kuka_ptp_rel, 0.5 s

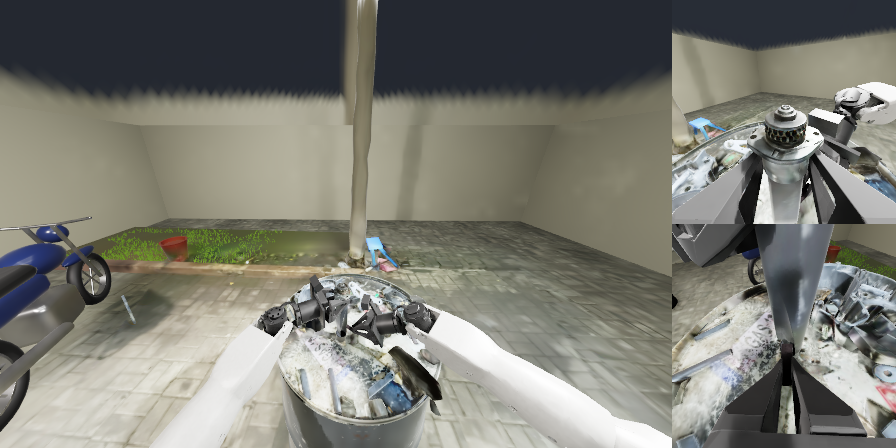R joints -39 -42 52 99 -39 -31 32, 610 -9 65, 29 81 -52, 94 -34 0, 11. L joints 21 30 -24 -100 36 14 37, 631 34 176, 43 -90 2, -90 -43 -2, 47. Torso joints -272. Base. Camera 143 60 608, 94 -1 -34, -1 -100 0

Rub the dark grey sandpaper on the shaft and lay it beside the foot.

R: PTP_REL {A1 2.28, A2 1.00, A3 -0.31, A4 -1.81, A5 2.14, A6 2.18, A7 0.33}
R: GRIP(0.0)
L: GRIP(0.8)
